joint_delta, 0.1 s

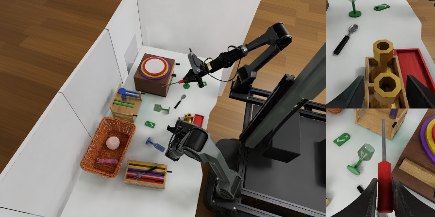R joints 25 69 -28 16 0 -23, 306 -162 200, 72 35 -60, 51 -86 11, 15. L joints -16 122 -42 87 -64 -14, 242 28 75, -7 -90 -43, -100 8 0, 46. Camera 206 568 1107, 15 -50 -85, -96 -29 0

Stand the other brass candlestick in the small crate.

R550514561252405736485 L536438513558497452501
